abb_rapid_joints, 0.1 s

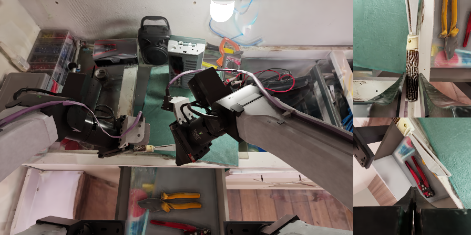R joints 29 90 53 -40 -38 -4, 182 -10 70, -14 62 -77, 57 -58 -58, 0. L joints -8 82 45 -48 39 79, 219 119 54, -1 -64 -77, -100 -1 2, 18. Camera 77 -7 568, 41 1 -91, 1 -100 0
T_ROB_R: MoveAbsJ [29.5,90.1,53.3,-39.8,-37.7,-4.4], vmax, fine, tool0;
T_ROB_R: g_MoveTo 0.0;
T_ROB_L: MoveAbsJ [-7.9,82.0,45.3,-47.7,39.3,79.3], vmax, fine, tool0;
T_ROB_L: g_MoveTo 18.3;

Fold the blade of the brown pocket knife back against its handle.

T_ROB_L: MoveAbsJ [-7.9,81.3,45.4,-47.7,39.1,79.0], vmax, fine, tool0;
T_ROB_L: g_MoveTo 0.0;
